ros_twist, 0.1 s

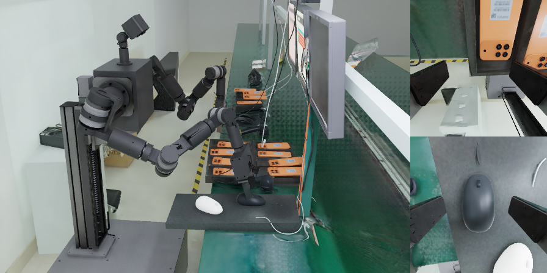R 545 -271 88, 30 -5 -95, -14 -99 0, 86. L 373 413 99, -1 -2 -100, 1 -100 2, 86. Camera 534 -1775 846, -10 93 -34, 99 11 0

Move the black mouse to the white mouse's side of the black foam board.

right_twist: {linear: {x: 0.013, y: -0.007, z: -0.038}, angular: {x: 0.00, y: 0.00, z: 0.00}}
right_gripper: {position: 0.085}
left_twist: {linear: {x: 0.000, y: 0.000, z: 0.000}, angular: {x: 0.00, y: 0.00, z: 0.00}}
left_gripper: {position: 0.086}
